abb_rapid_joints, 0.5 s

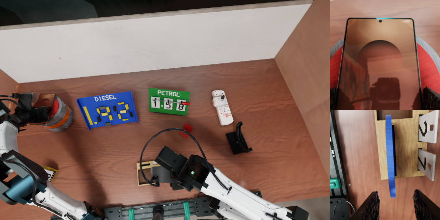R joints 52 66 58 -70 -3 -41, 128 -80 160, 9 18 -98, 100 2 10, 34. L joints 35 121 100 -33 30 34, 482 506 147, 70 -9 -71, -13 -99 0, 77. Camera 49 -50 878, 45 -3 -89, -10 -99 -2
T_ROB_R: MoveAbsJ [51.5,66.3,57.8,-69.8,-2.8,-40.6], vmax, fine, tool0;
T_ROB_R: g_MoveTo 34.0;
T_ROB_L: MoveAbsJ [35.1,121.1,99.7,-32.7,30.0,33.5], vmax, fine, tool0;
T_ROB_L: g_MoveTo 77.4;

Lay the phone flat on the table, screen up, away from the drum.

T_ROB_R: g_MoveTo 33.9;
T_ROB_L: MoveAbsJ [38.7,111.1,94.1,-36.3,28.8,32.3], vmax, fine, tool0;
T_ROB_L: g_MoveTo 66.7;
